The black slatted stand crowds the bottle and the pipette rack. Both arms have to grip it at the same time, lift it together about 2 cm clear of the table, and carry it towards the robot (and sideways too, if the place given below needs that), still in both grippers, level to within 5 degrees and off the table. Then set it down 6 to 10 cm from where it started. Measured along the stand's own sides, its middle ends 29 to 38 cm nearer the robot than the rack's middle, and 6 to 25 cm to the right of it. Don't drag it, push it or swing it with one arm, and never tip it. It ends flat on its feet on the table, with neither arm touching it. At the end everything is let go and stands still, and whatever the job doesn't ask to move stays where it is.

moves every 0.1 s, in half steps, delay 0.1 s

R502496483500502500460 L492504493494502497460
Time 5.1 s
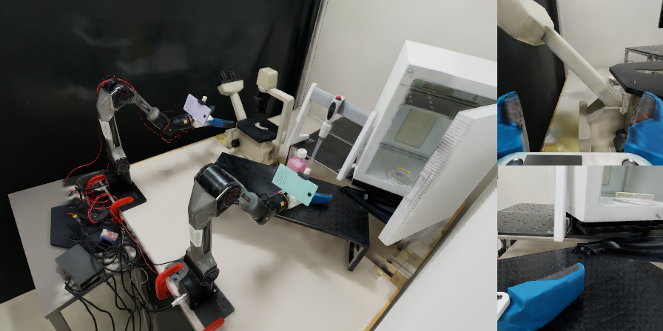C539 R582674450576505565565496424139 L494673563575506566565508425139

R505494466500504500460 L484506486486504494460
R511486440502508499460 L473508471475506491460
R512474424504508498460 L470506460468508487460
R509474443503506496472 L479504468477506490471
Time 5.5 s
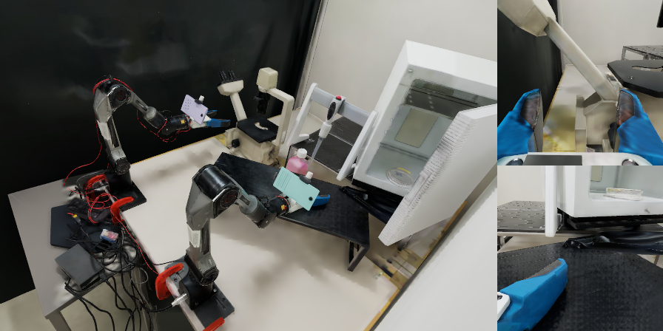C539 R583675446578507563563497422091 L492675561576510564564502423092

R506474443503506496490 L480506463476506488488
R506474434503508496500 L481506456471508488500
R506476438503508496500 L481504460474506489500
R506476434503508496500 L486506453471508488500
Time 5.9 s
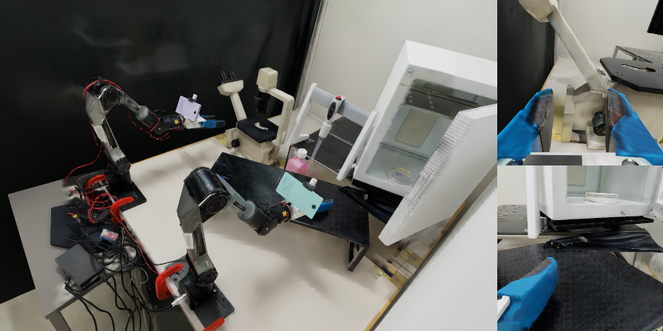C539 R585672433581505558558498419063 L488676554579515559561484422063

R505476427501510497500 L485508447468508487500
R503478437501508497500 L487506455471506488500
R504480435501510497500 L490506447471508488500
R505480427501512497500 L490506442469508489500
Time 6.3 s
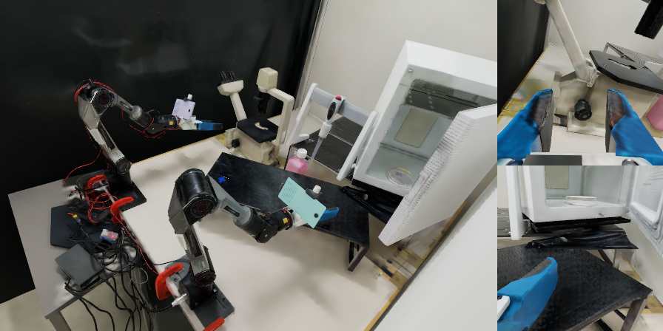C539 R587669422584504553554498416063 L486678546583519553556468423063

R503484437501510497500 L492504450472506490500
R503486433499510498500 L493506445470506491500
R504488426499512498500 L495506439468506490500
R503486437499510498500 L495504448470506491500
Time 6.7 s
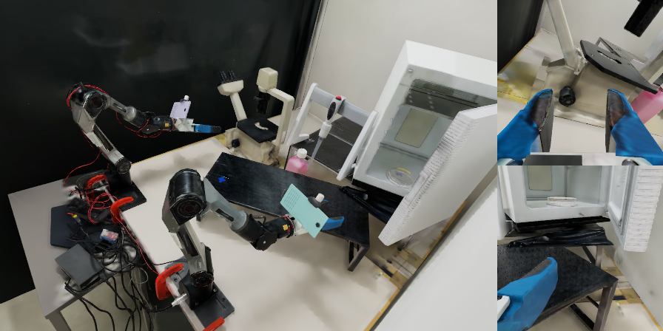C539 R588668410588504547548498412063 L485678537586522546551454427063

R502492436497512499500 L496506441468506490500
R503496428496512500500 L495506435466508491500
R503498437496510500500 L496504446471506493500
R504508435496510502500 L496504441468506492500
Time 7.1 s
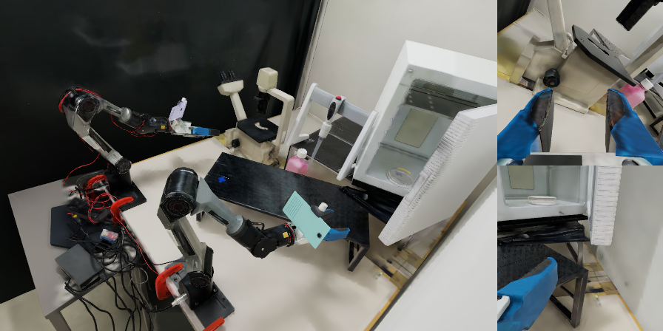C539 R589667400591504542542498409063 L484679528588525540546441434063

R504512430496512505500 L498504436466506491500
R503508442497510504500 L497502443470506491500
R506522447495508507500 L497502438468506492500
R510534443495508512500 L498500428466508491500
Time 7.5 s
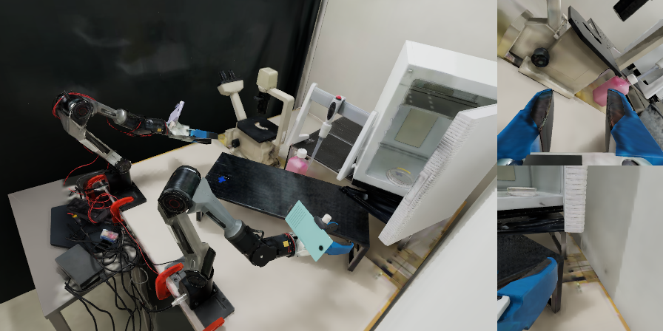C539 R590670388593509535535497406063 L484680518591527532541428444063

R510530451496506509500 L501498438469508494500
R517542464496504514500 L501498434468508494500
R523556472495500516500 L499496426465510494500
R522546477496500514500 L499496437469506494500
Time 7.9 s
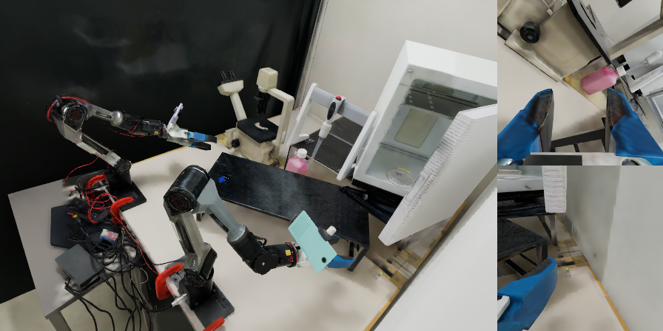C539 R591677381594515531532498405063 L484680510593528524537420453063

R524554490494498514500 L498498436468508494500
R528562501493496517500 L498494428465510494500
R525552505494496514500 L497494438469508494500
R523548513495494512500 L498492436469508494500
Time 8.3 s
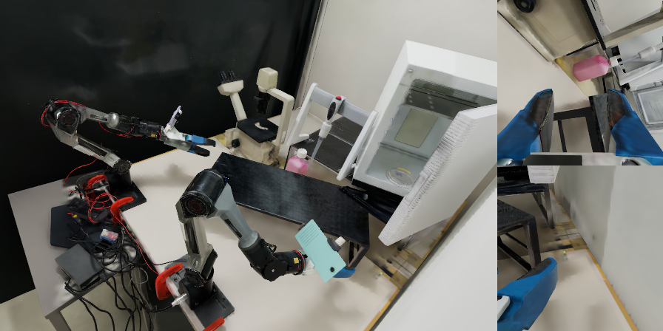C539 R594687379591525532533500406063 L483680500594529516533412466063

R523540517496494509500 L498488440472508494500
R523536517495494507500 L500488444474508493500
R520526512494496506500 L499492455479508495500
R518520509496498505500 L499492460482506496500
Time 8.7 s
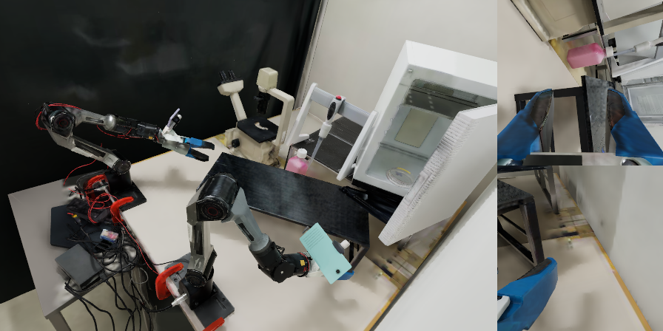C539 R597696383587533535537501407063 L483679491595529508530407479063

R517516507 L499488464485506497500
R517512507499500503500 L498490470485504497500
R514510506 L498494474487504498500
R514508506498500501500 L498492474487504498500
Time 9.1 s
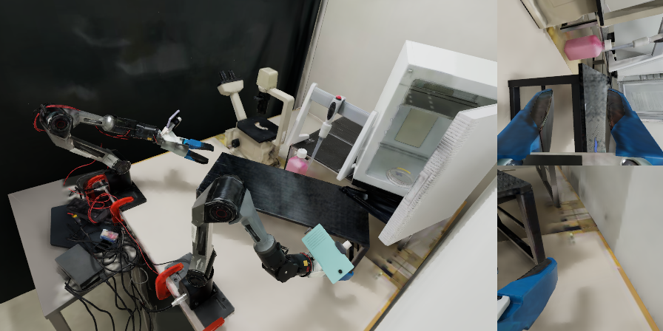C539 R599700385586536536538501408063 L482678487596529504529406484063

R514508506496498502500 L499492473487504498500
R515508503 L498490471487506498500
R513504502 L499492478490504498500
R509500500 L499492485494502497500
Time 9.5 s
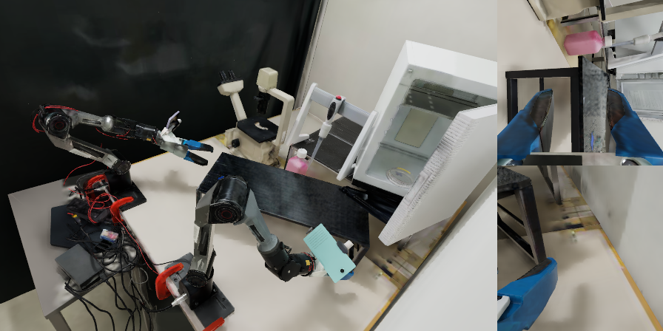C539 R600702387585538537539501408063 L482678484596529501529405488063

R508496498 L500492491495502496500
R508494498 L501494493
R508496498 L502492492
R507494496 L502492495
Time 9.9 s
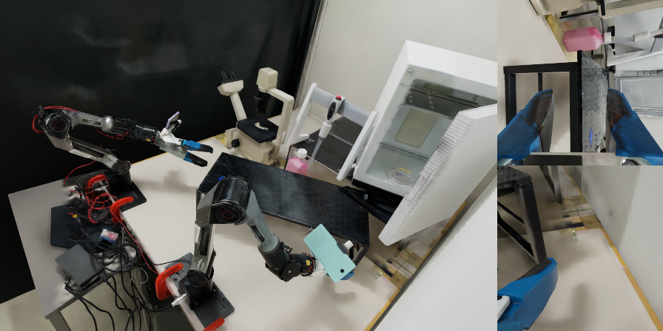C539 R600702387585538537539501408063 L482678482596528500528405489063

R507496496 L501492497
R504498498 L501496497
hold
hold
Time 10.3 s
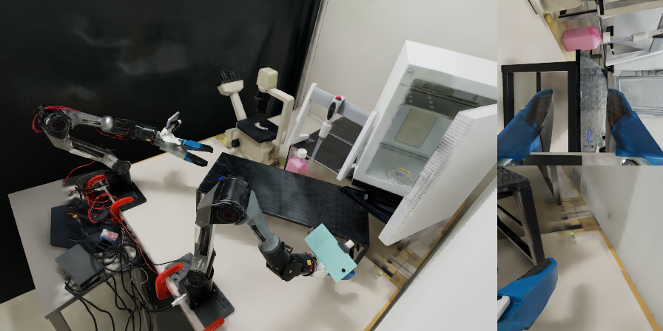C539 R601702386585537536539500408063 L482678482596528500527404490063

hold
hold
R512506505 L509504500
R524510512 L520506499
R541516521 L534512500
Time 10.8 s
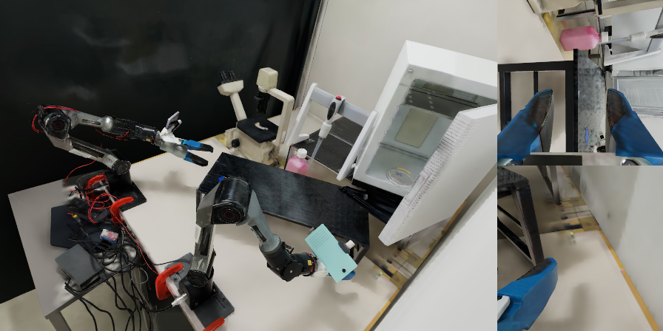C539 R602702387585538536539500408063 L483676481597526499526404490063

R546518523 L540522508
R536514517 L530520514502494504500
R531512515 L528516515502494504500
R529512512 L526514511
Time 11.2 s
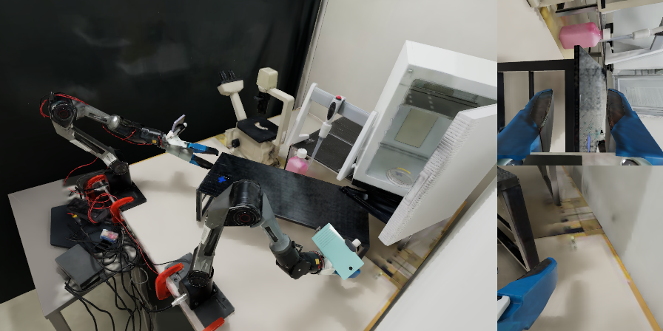C539 R608705391585538537539500408063 L488679481596527498526404491063

R529512512 L527510508
R521508509 L523506508
R518506509 L519504506
R515506508 L516502505
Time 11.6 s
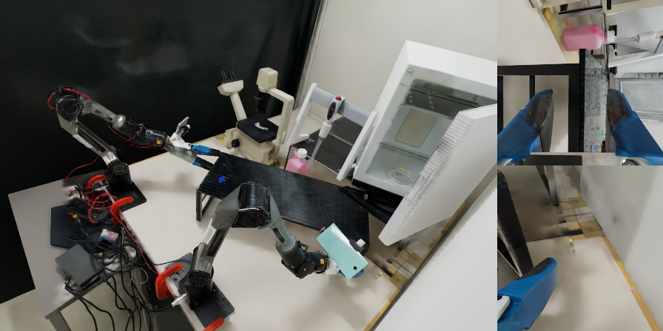C539 R612707392585538536539500408063 L491682481596528500528404491063

R514506506 L517500502
R514504506 L517500502
R512504505 L516498501
R512502505 L515496499
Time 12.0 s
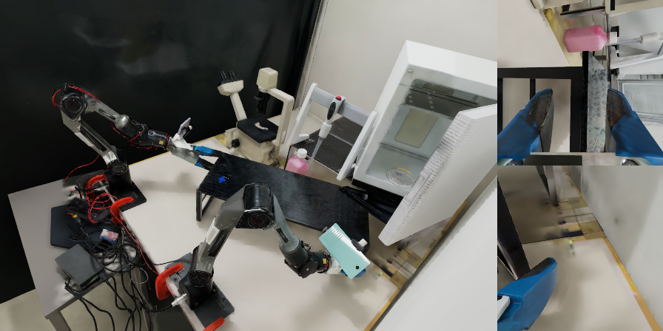C539 R615709394585538536539500408063 L493683482596529501529405492063

R506502503501500502460 L512492498502502499460
R504500503501500502460 L510490497503502496460
R501498502500500500460 L508490498501502497460
R499500503500500500472 L507492496502502499471
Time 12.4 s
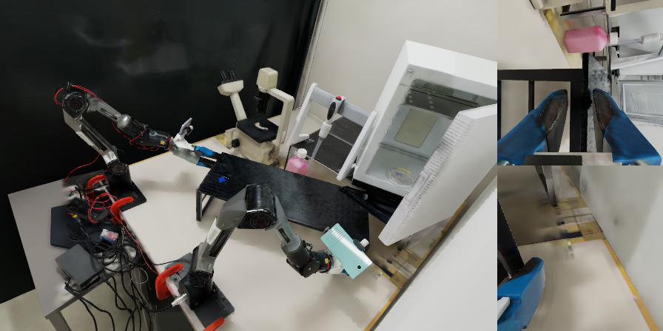C539 R617709394585538536539500408023 L494683482596529501529405492027

R499500503502500499484 L504496495503502501474
R499500503503500501484 L504496495503502501474
R499498503503500501484 L504496495504502500474
R497500504 L504496495
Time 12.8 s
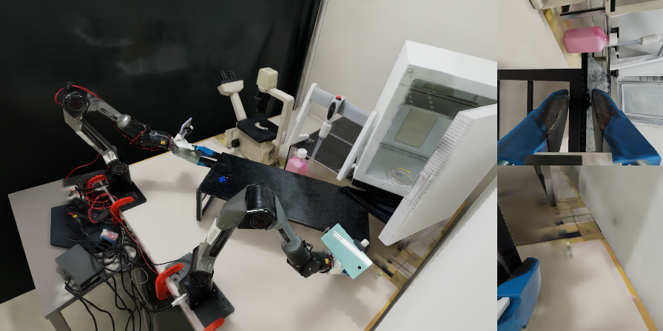C539 R617709394585538536539500408017 L495683482596529501528404493026

R497500504 L503498496
R497500504 L503498496
L503498496
L503498496
L503496496
L503496496
L503498496
R500488500 L501484497505504497490
R504478498504500498490 L497470499507504496490
R503460496 L499440503507504496490
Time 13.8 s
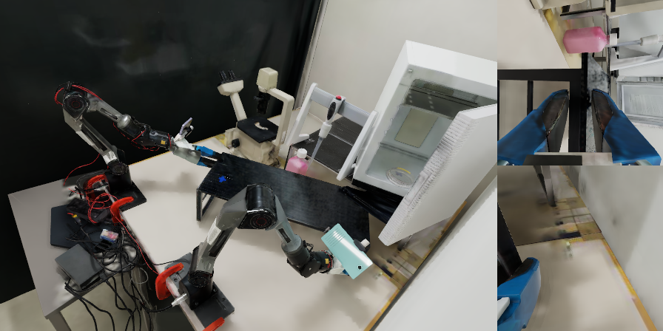C539 R617709393585538536539500408017 L495683482596529501529404493026

R502444495505502497490 L500408504509504495490
R503448494504504495490 L505416504510504493490
R507452492504502491490 L507436501509504491490
R511458492502502487490 L509454500509506486490
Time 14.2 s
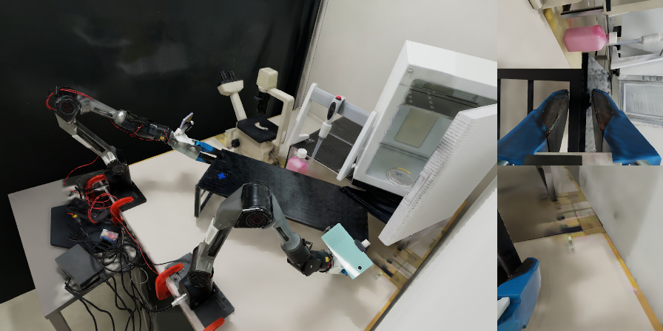C539 R615709393583542536538503408017 L494679482594533500533406493026

R511462492502502487490 L509460500509506486490
R511464492502502487490 L509462500509506486490
R513464491501502488490 L508460498509504486490
R514462493501502488490 L508460498509504486490
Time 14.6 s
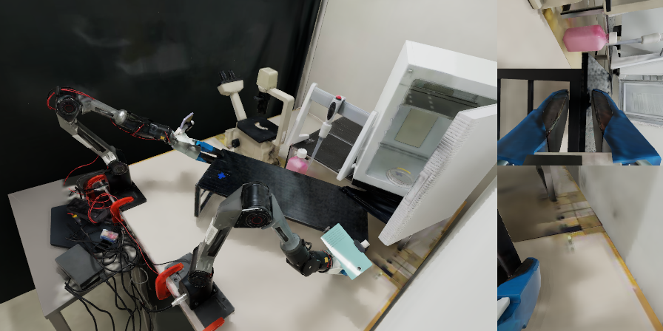C539 R614709393584542536538503407017 L494679483594533499533406493026

R514462493501502488490 L508458498509504486490
R514462493501502488490 L509458500509504486490
R514464493501502488490 L508458498509504486490
R513464495501500488490 L508456498509504486490
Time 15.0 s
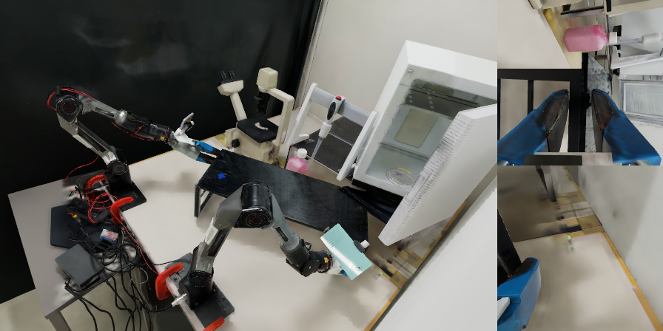C539 R614709393584541535538503407017 L494679483595533499532406493026

R513466495502500490490 L507460496508504489490
R513468495500500491490 L507462496506504490490
R512470498500500491490 L507464496506504490490
R512472498500500491490 L505468497504502491490
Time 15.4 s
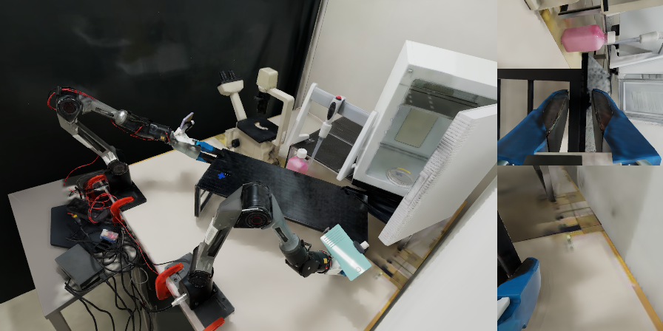C539 R614709392584541535537504407017 L494678483595532499531406491026

R513472500498498492490 L505470497502502492490
R513474500497498490490 L505474497501502493490
R513474500497498490490 L505478497499500494490
R512476501495498491490 L503484496
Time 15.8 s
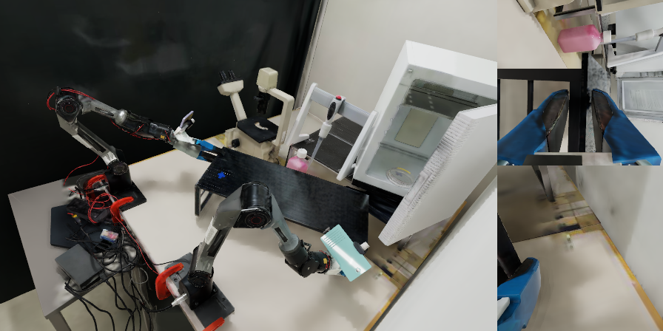C539 R614709392584541535536505407017 L495677483595530499530405488026

R512478501495498491490 L503488496
R512482501496498493490 L502490499
R509488500497498495490 L502494499
R507490501
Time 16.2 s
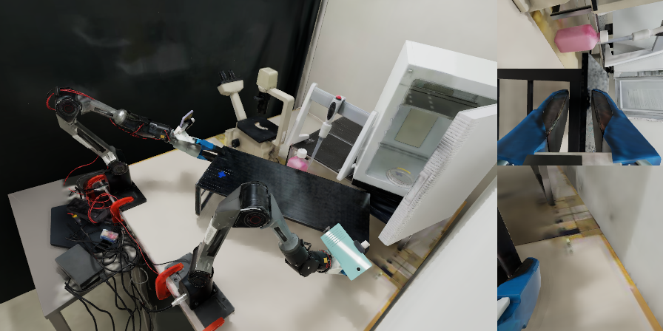C539 R615708392585540535536504407017 L495675482596529499528405488026

R504494500
hold
hold
hold
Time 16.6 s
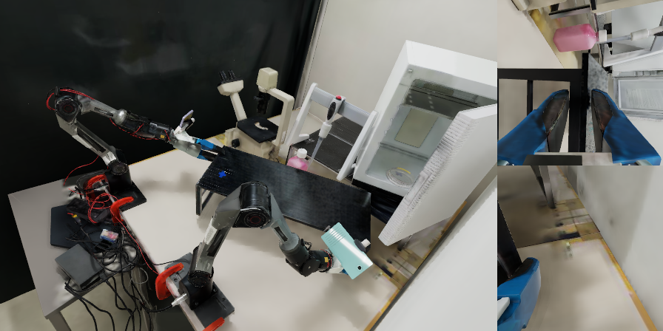C539 R615706392585539535537503407017 L495675482596528498528405488025

hold
R496502493 L506500503498502501490
R493502486500504500490 L513500502498504501490
R485492472501508502490 L522498502498508501490
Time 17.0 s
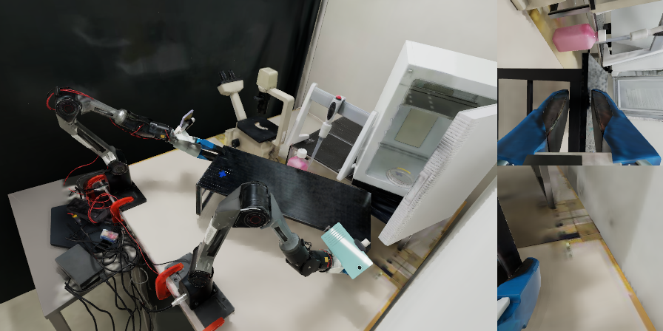C539 R615706392585538535537502407017 L495674482596528498527405488025

R477482460501512502490 L526502502499510503490
R468492452502514504490 L524504503499514503490
R460506451503516505490 L522512504500514504490
R454516452503516505490 L520520503500516504490
